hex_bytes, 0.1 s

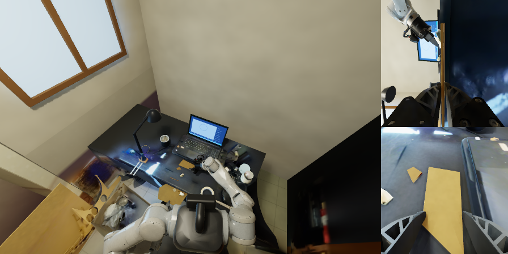R 32 1229 570, -63 73 28, 40 0 91, 56. L -143 1250 291, 33 1 95, 0 100 -1, 3. Camera 1240, 1 77 64, 100 -2 0

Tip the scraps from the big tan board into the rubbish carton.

804787807808804800813800800800800800800FFF
